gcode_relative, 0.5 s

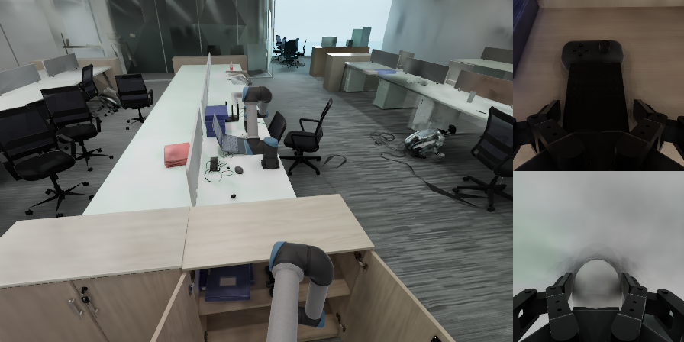R 177 -1387 283, 0 1 -100, -38 93 0, 56. L 36 118 28, 7 -68 -73, -100 -9 -2, 85. Camera 195 1022 1342, -4 -85 -53, -100 4 0

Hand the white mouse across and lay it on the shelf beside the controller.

T1 G91 G1 X2.9 Y35.5 Z64.5 A-0.2 B0.0 C3.0 S15.8
T2 G91 G1 X-4.9 Y56.9 Z58.8 A0.0 B0.0 C0.0 S85.0
